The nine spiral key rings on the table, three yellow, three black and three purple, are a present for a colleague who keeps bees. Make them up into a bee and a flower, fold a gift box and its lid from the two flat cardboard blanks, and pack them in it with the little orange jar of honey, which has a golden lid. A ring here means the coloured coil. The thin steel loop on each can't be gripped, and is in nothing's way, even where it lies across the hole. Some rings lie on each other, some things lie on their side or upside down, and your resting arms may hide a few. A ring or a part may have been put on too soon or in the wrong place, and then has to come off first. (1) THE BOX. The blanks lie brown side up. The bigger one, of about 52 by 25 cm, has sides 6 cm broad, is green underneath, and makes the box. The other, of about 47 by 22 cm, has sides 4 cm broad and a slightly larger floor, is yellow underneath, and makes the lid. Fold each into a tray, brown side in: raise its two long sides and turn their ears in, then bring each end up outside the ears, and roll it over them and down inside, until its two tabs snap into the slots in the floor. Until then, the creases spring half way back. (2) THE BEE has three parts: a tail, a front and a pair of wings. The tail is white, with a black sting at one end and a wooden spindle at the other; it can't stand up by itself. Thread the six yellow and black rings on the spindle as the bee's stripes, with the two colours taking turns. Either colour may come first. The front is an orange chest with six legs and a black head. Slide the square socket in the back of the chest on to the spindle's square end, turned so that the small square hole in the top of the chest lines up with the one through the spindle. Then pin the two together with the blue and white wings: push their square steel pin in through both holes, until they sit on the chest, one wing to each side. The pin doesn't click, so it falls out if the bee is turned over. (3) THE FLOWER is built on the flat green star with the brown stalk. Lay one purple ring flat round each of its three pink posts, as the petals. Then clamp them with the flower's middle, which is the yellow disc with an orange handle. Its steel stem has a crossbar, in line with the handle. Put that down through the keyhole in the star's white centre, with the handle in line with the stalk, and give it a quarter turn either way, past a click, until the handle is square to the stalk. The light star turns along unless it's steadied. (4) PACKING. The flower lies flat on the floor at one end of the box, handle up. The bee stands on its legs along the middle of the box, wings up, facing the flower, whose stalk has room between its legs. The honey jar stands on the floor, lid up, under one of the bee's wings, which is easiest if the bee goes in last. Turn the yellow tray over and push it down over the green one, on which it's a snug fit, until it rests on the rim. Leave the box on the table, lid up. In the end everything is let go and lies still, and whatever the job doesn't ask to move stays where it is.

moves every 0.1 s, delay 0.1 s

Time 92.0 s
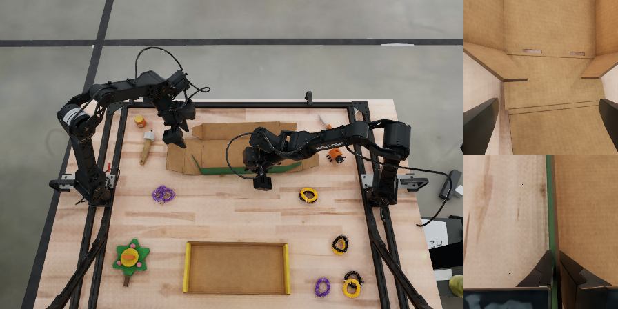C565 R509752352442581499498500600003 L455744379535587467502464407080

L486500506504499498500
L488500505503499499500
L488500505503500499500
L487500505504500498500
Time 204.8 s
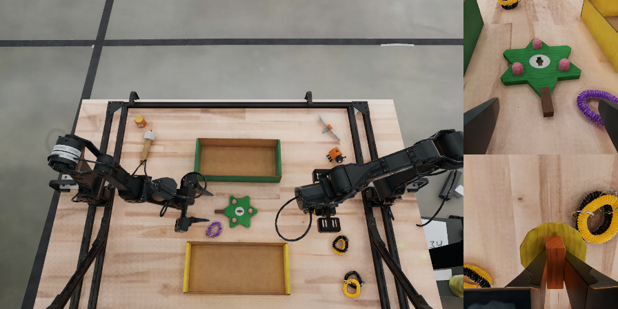C565 R566744317500600500502500600012 L479750318588547489488499401079

hold
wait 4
L500500498501502503500
L501500497502505505500
L501500496503506506500
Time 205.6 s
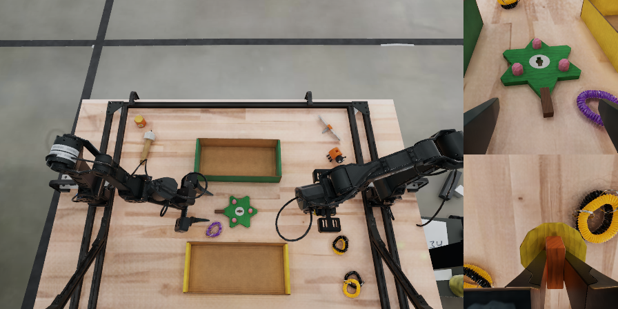C565 R566744317499600500502500600012 L479750318586550487486500401079

L501500496504506506500
L501499495503506506500
L500500496503506506500
L501500496503507506500
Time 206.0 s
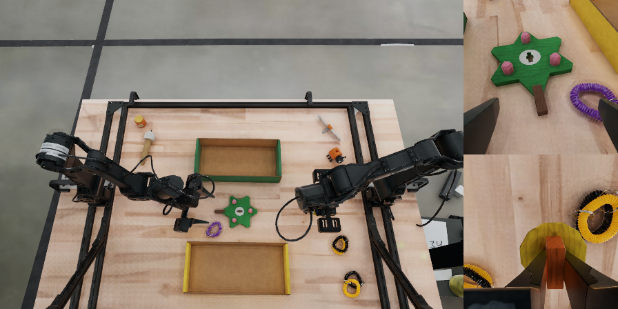C565 R566744317499600500502500600012 L479750316580558483477503403079

L501499496504507506500
L501500495504507506500
L500500495504507507500
L501500494504508508500
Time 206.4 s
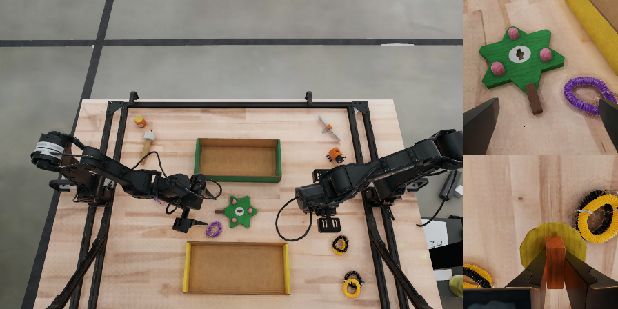C565 R566744317499600500502500600012 L479750314573565479467506406079

L501500494505509509500
L501499492505511510500
L500500493506512511500
L499501495504508508500
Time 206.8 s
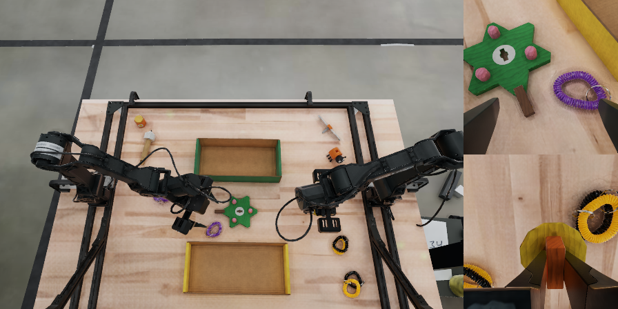C565 R566744317499600500502500600012 L480750312560576474453507412079

L499502495504507507500
L500501495504508508500
L501500495504508508500
L499501495504508508500
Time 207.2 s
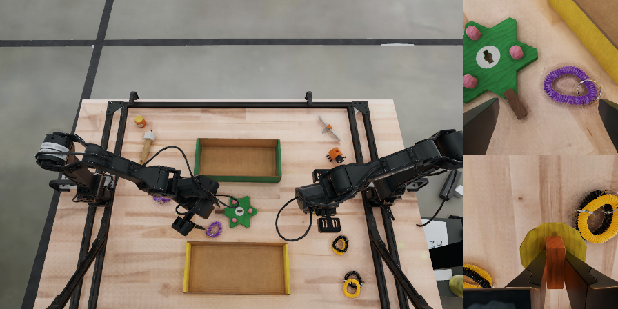C565 R566744317499600500502500600012 L480750310549583473443507418079

L500501495504507508500
L500500494504508508500
L500500496503506506500
L499501497504506506500
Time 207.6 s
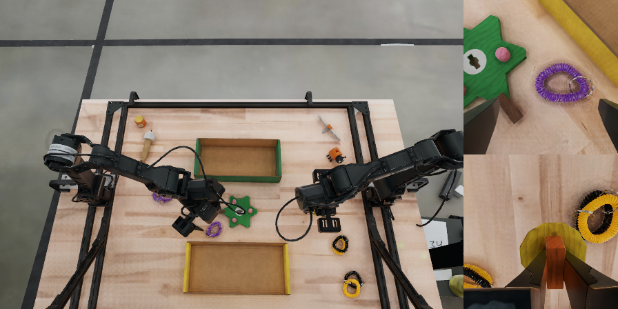C565 R566744317499600500502500600012 L480750308538589473435505424079

L500501496504507507500
L501500495504507508500
L500500497503505505500
L500501497503505505500
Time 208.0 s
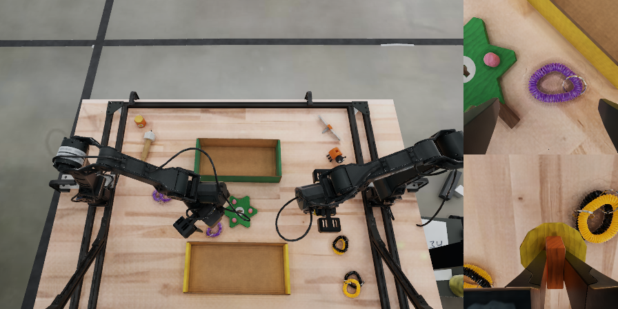C565 R566744317499600500502500600012 L480750307527593475428502431079

L500501496504507507500
L500500495504508508500
L500500497503506505500
L500500499501502502500
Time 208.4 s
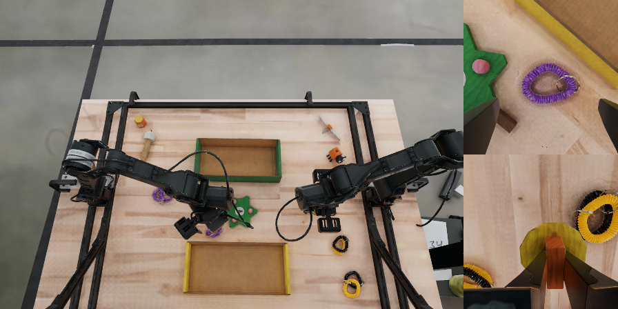C565 R566744317499600500502500600012 L480750305517596477422499437079

hold
hold
hold
L501506499
L502510497501500501500
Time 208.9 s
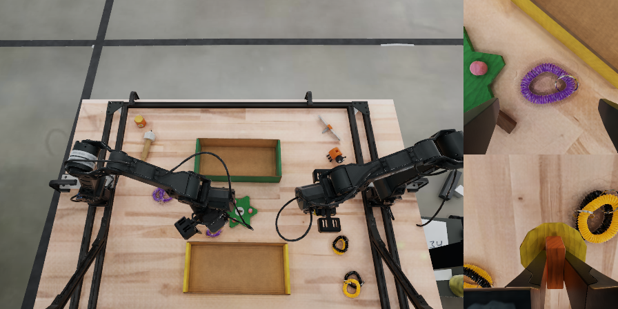C565 R566744317499600500502500600012 L480750305517596477422499438079

L502513495
L502513496
L501508498
L501508498
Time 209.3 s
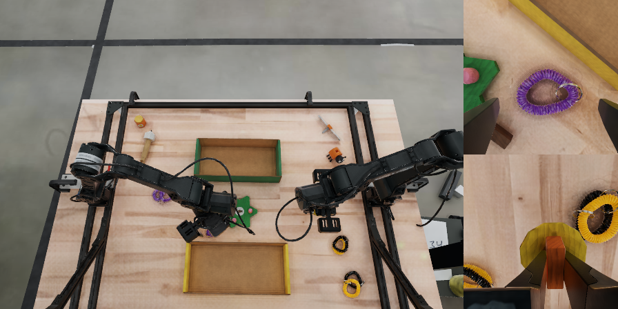C565 R566744317499600500502500600012 L481755304516596478422499438079

L502509498
L501507498
L500507498
L500508498
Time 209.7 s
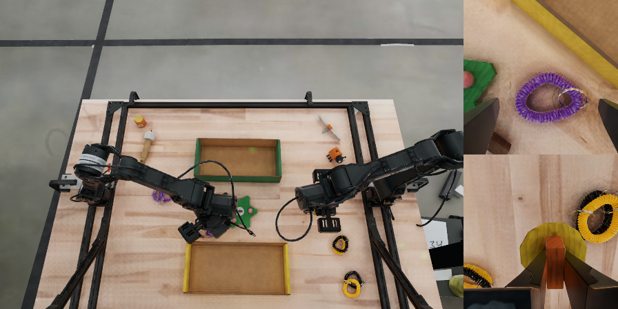C565 R566744317499600500502500600012 L481758303516596478422499438079

L501509499
L501505499500500500460
L500501499500500500460
L500500500500500500460
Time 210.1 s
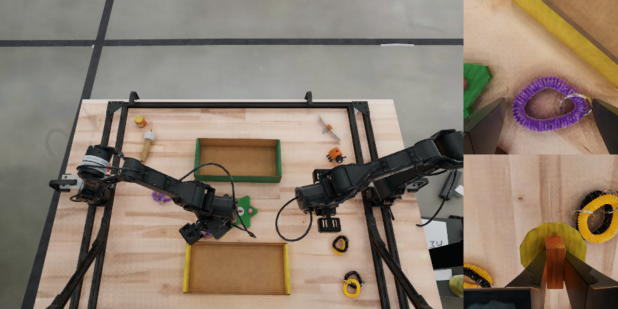C565 R566744317499600500502500600012 L482760302516596478422499438057

L500500500500500500460
L500500500500500500460
L500500500500500500460
L500494500
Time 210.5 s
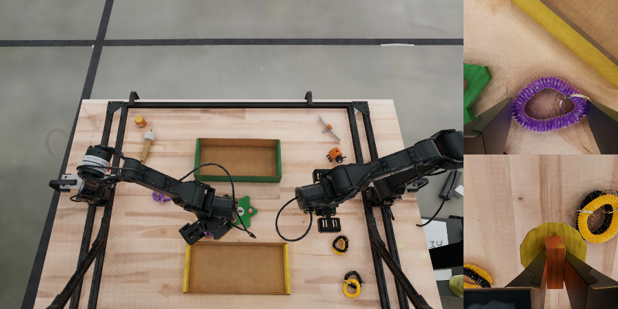C565 R566744317499600500502500600012 L482760302516596478422499438057

L500488500
L500490500
L499490500
L500488500
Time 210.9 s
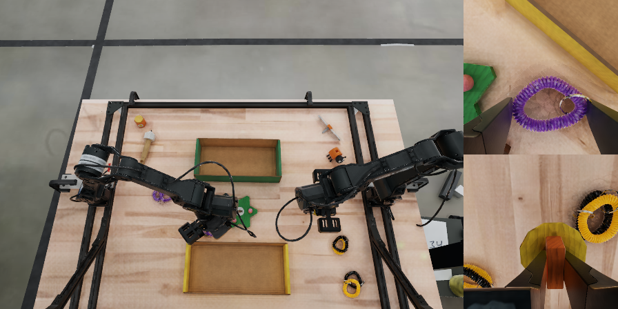C565 R566744317499600500502500600012 L481756302515596478422498438057

L500486500
L500493500
L500498500
hold
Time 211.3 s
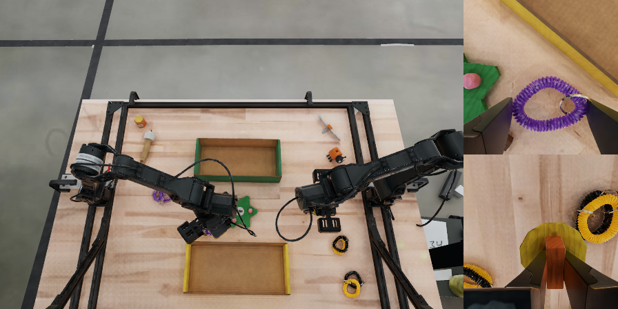C565 R566744317499600500502500600012 L481753302516596478422499438057

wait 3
L505499502500497500490
L517498506500491500490
L532496512500483500490
L544495518500476500490
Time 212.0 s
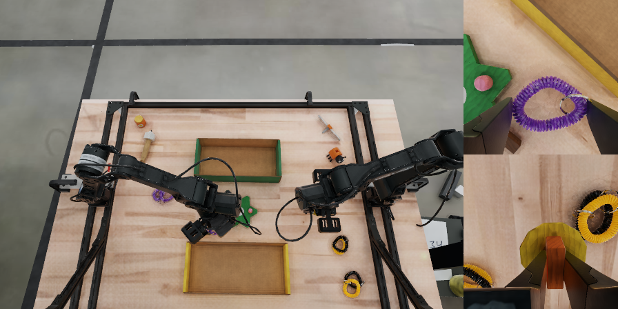C565 R566744317499600500502500600012 L488752304518596480429499429057

L549496522500473500490
L548497525499472499490
L542498526499474498490
L533499522499479499490
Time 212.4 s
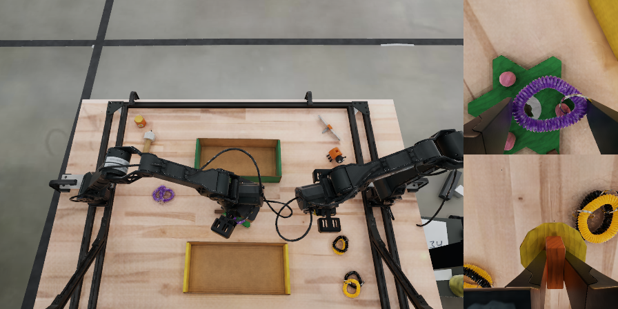C565 R566744317499600500502500600012 L507751314525596488461499408057

L521500514499487500490
L508500505499494500490
hold
hold
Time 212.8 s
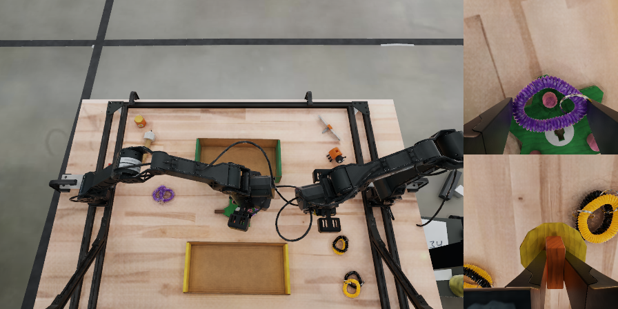C565 R566744317499600500502500600012 L512752318526596491472499404057

hold
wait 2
L499504500500501496490
L498507499499502491490
L498512499499501494490
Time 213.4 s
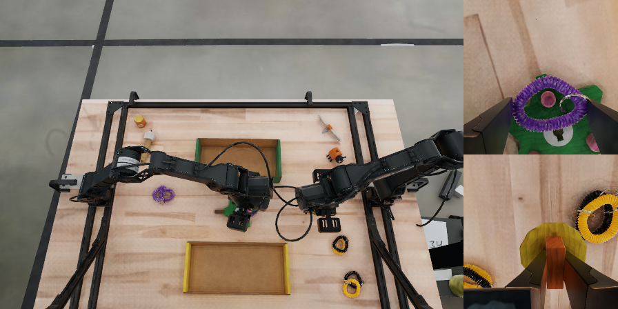C565 R566744317499600500502500600012 L511753318532594490471500404057

L499513499
L501508500
L500507500
L500506500
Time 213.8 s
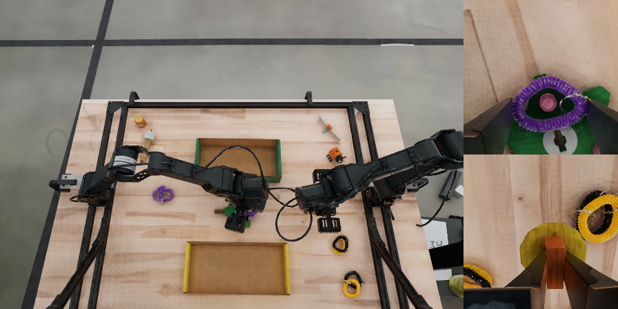C565 R566744317499600500502500600012 L511756317533594490471500404057

L500505500500500500515
L500502500500500500515
L500500500500500500514
hold
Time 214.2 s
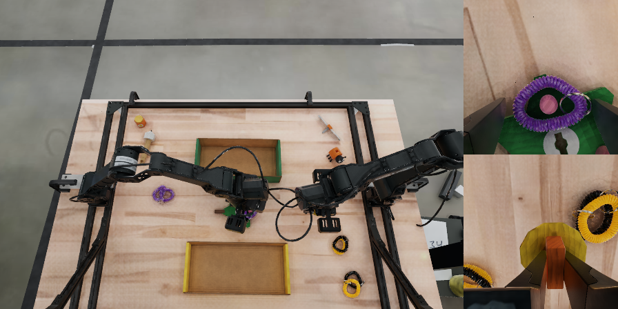C565 R566744317499600500502500600012 L511758317533594490471500404070

hold
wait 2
L498495500
L496489501
L494486502
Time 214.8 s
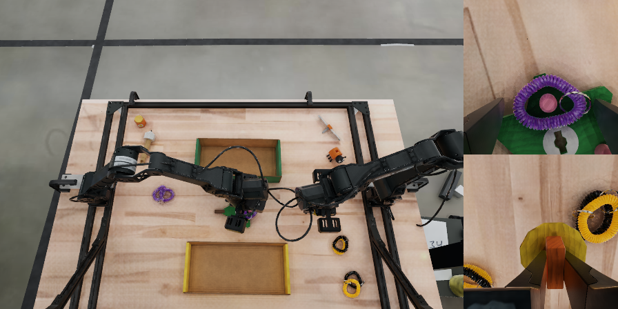C565 R566744317499600500502500600012 L511756317533594490471500404071

L494487502
L494488501500500500509
L494486501500500500509
L495486501500500500506
